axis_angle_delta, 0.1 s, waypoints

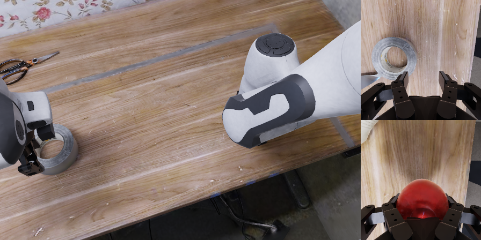R 405 -258 77, 0 -2 -100, -100 0 0, 64. L 465 251 165, 2 -1 -100, -100 0 -2, 52. Camera 53 57 891, 47 -17 -87, -34 -94 0

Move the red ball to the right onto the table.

right position: -0.4 -1.5 -0.7; rotation: 0.75 0.29 0.60 1.1; gripper: 2.4
left position: 1.6 -0.4 -2.4; rotation: -0.97 -0.21 0.15 1.0
